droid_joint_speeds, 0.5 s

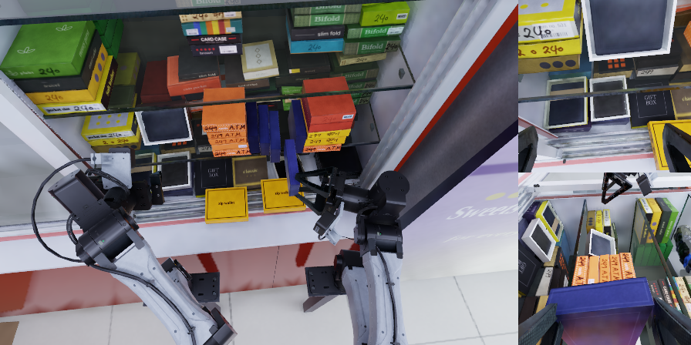R joints -10 27 29 -3 -80 -90, 154 -89 306, 33 94 0, 1 0 100, 67. L joints 41 40 67 -66 34 26, 194 277 314, 85 1 -53, 0 -100 -2, 97. Camera -147 15 896, 50 -2 -87, -5 -100 -1

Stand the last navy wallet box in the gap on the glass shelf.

[0.12, 0.56, 0.02, 0.63, 0.10, 0.03, 0.42, 0.00, 0.00, 0.00, 0.00, 0.00, 0.00, 0.00]
